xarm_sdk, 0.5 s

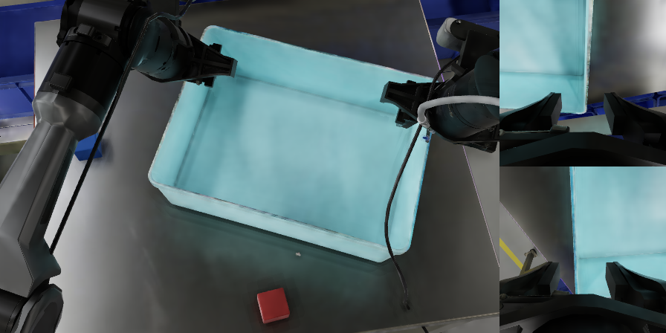R 347 -229 129, 27 0 -96, 41 91 12, 52. L 473 56 134, 37 -24 -90, 41 91 -8, 52. Camera 66 29 763, 38 -5 -92, -14 -99 0
right.set_servo_cartesian([346.5, -229.4, 129.5, 173.2, 14.0, 154.2])
right.set_gripper_position(515)
left.set_servo_cartesian([472.7, 55.9, 134.3, -175.2, 25.6, 158.0])
left.set_gripper_position(513)

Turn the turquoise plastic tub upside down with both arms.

right.set_servo_cartesian([359.0, -237.0, 84.4, 175.0, 11.9, 154.4])
right.set_gripper_position(383)
left.set_servo_cartesian([486.0, 49.4, 83.0, -175.5, 21.3, 157.3])
left.set_gripper_position(381)
